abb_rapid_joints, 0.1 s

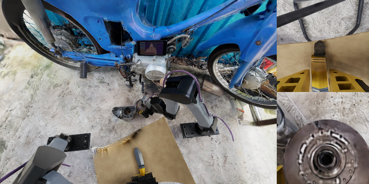R joints 54 139 27 66 0 1, 203 -77 31, 41 57 -72, 81 -59 -1, 92. L joints -119 118 106 -78 -13 55, -158 -2 283, 21 -11 -97, -9 99 -13, 19. Camera -31 29 810, 41 -9 -91, -10 -99 5
T_ROB_R: MoveAbsJ [54.5,138.8,26.6,66.3,0.3,1.1], vmax, fine, tool0;
T_ROB_R: g_MoveTo 92.2;
T_ROB_L: MoveAbsJ [-118.8,117.9,105.7,-78.2,-13.2,55.1], vmax, fine, tool0;
T_ROB_L: g_MoveTo 19.0;

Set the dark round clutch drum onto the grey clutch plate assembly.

T_ROB_R: MoveAbsJ [54.4,139.4,26.9,65.1,0.1,0.5], vmax, fine, tool0;
T_ROB_R: g_MoveTo 93.0;
T_ROB_L: MoveAbsJ [-118.4,118.4,105.7,-77.6,-12.3,54.0], vmax, fine, tool0;
T_ROB_L: g_MoveTo 0.0;
